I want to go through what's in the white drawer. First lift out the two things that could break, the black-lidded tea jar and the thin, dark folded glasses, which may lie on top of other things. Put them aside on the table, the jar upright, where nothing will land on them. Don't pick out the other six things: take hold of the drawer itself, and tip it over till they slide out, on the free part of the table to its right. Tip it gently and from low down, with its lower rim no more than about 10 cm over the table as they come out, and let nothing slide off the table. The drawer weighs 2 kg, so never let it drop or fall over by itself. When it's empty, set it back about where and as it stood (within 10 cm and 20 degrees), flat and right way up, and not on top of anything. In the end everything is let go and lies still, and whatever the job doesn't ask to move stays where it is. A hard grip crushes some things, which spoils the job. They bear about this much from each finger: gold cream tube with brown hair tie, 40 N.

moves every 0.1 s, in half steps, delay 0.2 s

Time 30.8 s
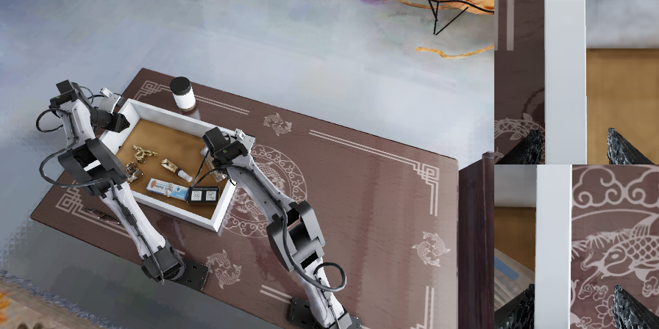C564 R501693340521588543593495465052 L387693382519588543594497465045

R493510516501496506500 L493504504
R495510513 L494502501
R496510511 L496500501
R497508507 L496496501
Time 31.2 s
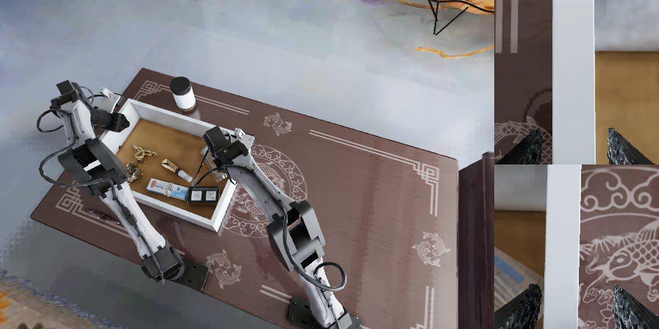C564 R500693341518588544594497465052 L387694383519588544594498465045

R497504503 L496496499
L498496498
L498496498
L498496498
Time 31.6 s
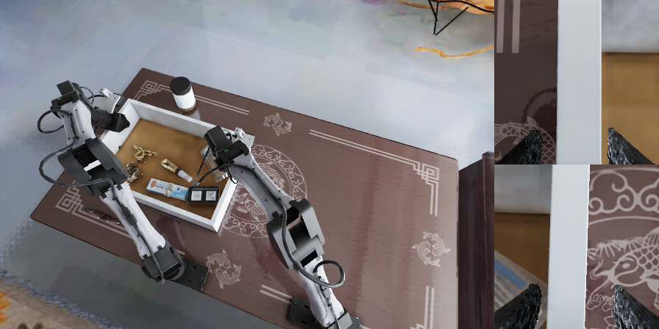C564 R500694342517588544594498466052 L387694383518588544594498466045

R500496500 L498496498
L498496498
L498496498
L498496498
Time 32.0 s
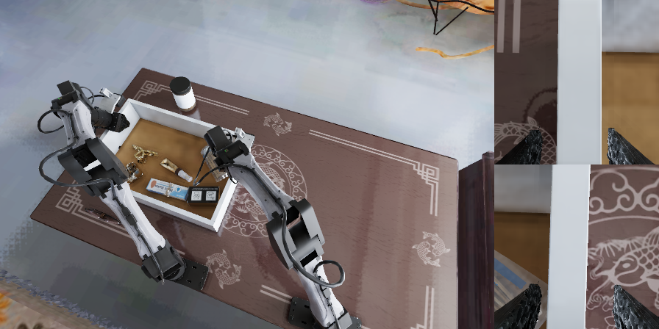C564 R500695342517588544594498466052 L387694383518588544594498466045

L498496498
L500496498
L500496498
L500496498
L500496498
L500496498
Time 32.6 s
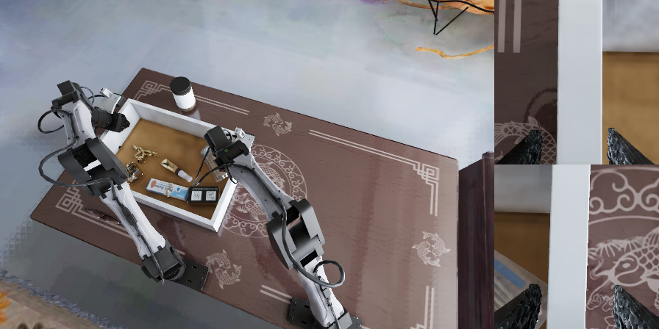C564 R500695342517588544594498466052 L387694383517588544594499466045

L500496498
L500496498
R500496500500502500495 L500496498498500500495
R500496500500502500495 L500496498498500500495
R500498500500502500491 L500496498500500500491
R500496500500500500491 L500496500500500500491
R500498500500500500491 L498496500500500500491
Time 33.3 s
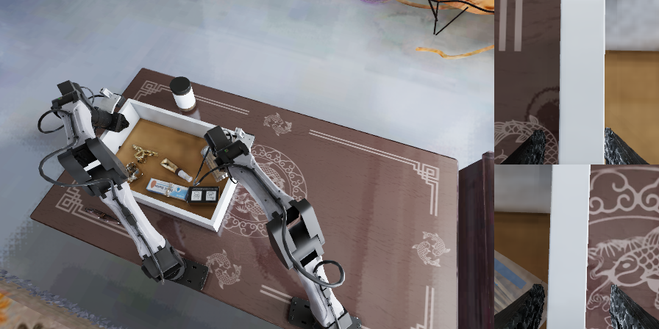C564 R500695342517588544594498466046 L386694383517588544594499467039

R500498500500500500491 L495496503502500502491
R500498500500500500491 L493494506502500502491
R500498500500500500491 L494496508504500501491
R500498500500500500491 L495496507504500501491
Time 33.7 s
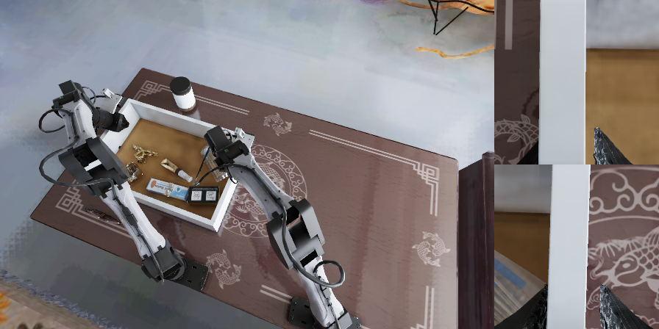C564 R500695342517588544594498466032 L388694382518589542594497466026

R500498500500500500491 L499502504502500500491
R502500500500500498491 L501502504502500500492
R502500498500500498491 L502504502502502500493
R504500499500502498492 L504504501502504498493
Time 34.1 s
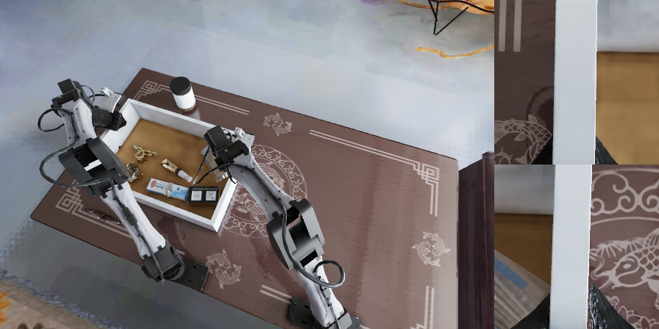C564 R500694342516588544594499466019 L387693383516589543595499467016

R506500499499502496493 L504506501502504498495
R504500499499500496495 L504504501502502498495
R504500499499500496495 L504504501502502498506
R510490491499500496506 L509494494
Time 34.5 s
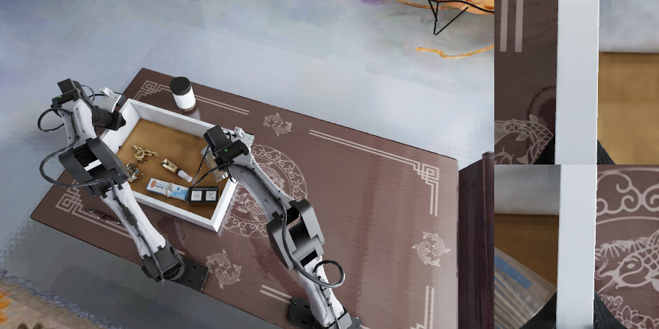C564 R499694343516588544594500466014 L387693383516589543595499467015

R515478484499500494500 L514482489501502496500
R523454474496498493500 L521456477
R530428462496498493500 L529432467498500492500
R549398446495498495500 L547402452496498493500
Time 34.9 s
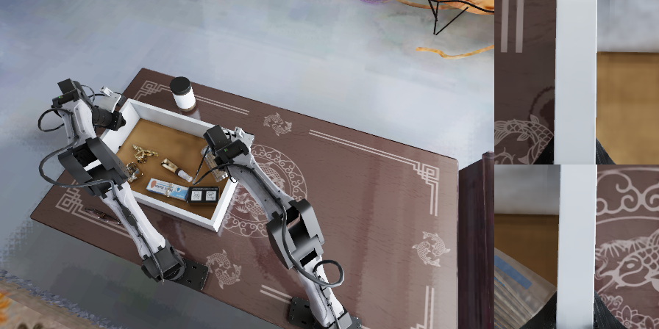C564 R499694343516588544594500466014 L387693383515589544594500467015

R567368433495496495500 L562370441495496495500
R589342422495494497500 L584344429493494495500
R605320422498492498500 L596320427496490499500
R615314429500492500500 L608308436500490502500
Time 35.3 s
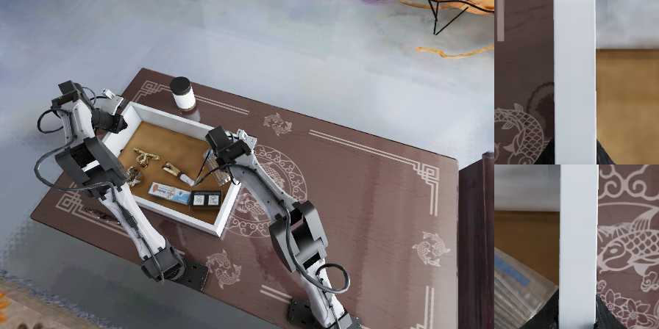C564 R503692337518591538594497465015 L390691377518590539593497465015

R622322431500492500500 L615312439500488502500
R623336435502492500500 L616326443500488502500
R621350435502490500500 L616344441498488500500
R618362440502490498500 L612356443498488500500
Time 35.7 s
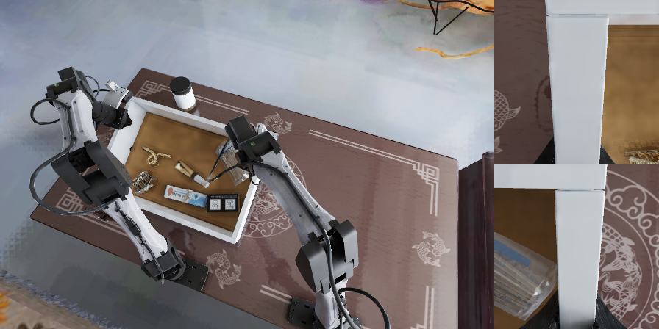C564 R517673329516593534594497465015 L405673370517592535593497464015

R612368443504490499500 L606360445500486502500
R615366445506488499500 L607356447505486503500
R617362445510488500500 L608344444511484504500
R618364442515488501500 L610338442517484504500
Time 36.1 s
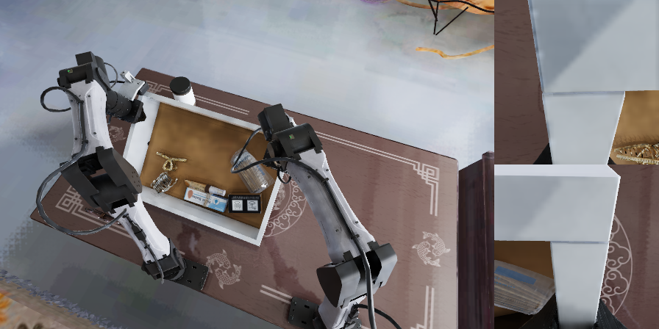C564 R534661324516594530593496464015 L422663366517594530593495463015

R620368440518488500500 L611340440522486505500
R604382445520490499500 L596356443523488503500
R587396451522492499500 L580376447523488501500
R559412464522494497500 L551398455521490501500
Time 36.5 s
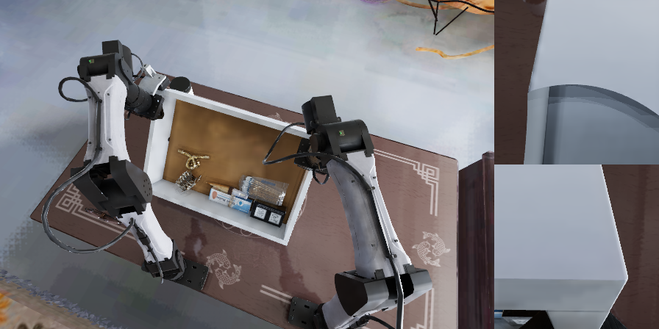C564 R552651319514595528593497464014 L440652361516595528593495463015

R539424473522496497500 L532412460519492502500
R520432479520494499500 L510422465517492502500
R511436483520494499500 L501422469519492504500
R509434486524494499500 L498418474521492503500
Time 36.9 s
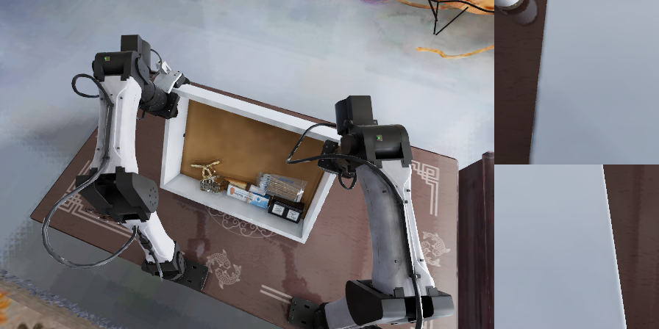C564 R562646315515595528593497463014 L451648359517594529592495462015

R508434490524494497500 L497418476523492503500
R508434490524494497500 L497416478523490503500
R510434490524496497500 L497416478523492503500
R508436490524496497500 L497420480523492501500
